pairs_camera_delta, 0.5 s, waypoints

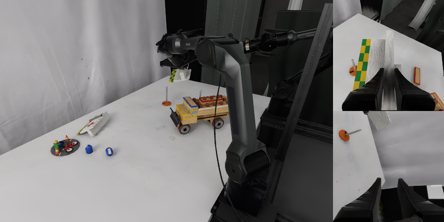R 254 -278 996, -82 8 56, -15 -99 -7, 26. L 75 -203 909, 32 12 94, 94 -11 -31, 16. Camera 497, 0 -88 -47

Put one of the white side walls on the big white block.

R: position x=-41 y=+22 z=-46 rotation rx=+12.2 ry=-14.7 rz=-9.3 grip=-1 | L: position x=+11 y=-19 z=-10 rotation rx=+2.8 ry=+1.4 rz=+0.1 grip=-16
